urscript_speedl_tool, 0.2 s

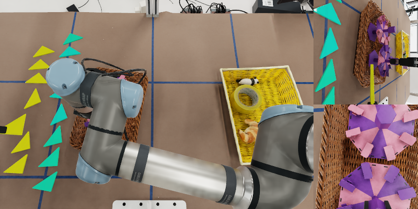R -184 674 202, 0 100 0, 100 0 -6, 27. L -476 617 145, 84 54 3, 54 -84 2, 5. Camera 812, 1 94 35, 100 -1 0

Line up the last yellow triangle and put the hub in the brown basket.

speedl(in_tool([0.000, -0.002, 0.021, 0.00, -0.01, 0.01]), a=5) # right
rq_move(254) # right
speedl(in_tool([0.112, -0.216, 0.052, 0.14, 0.37, -0.24]), a=5) # left
rq_move(255) # left
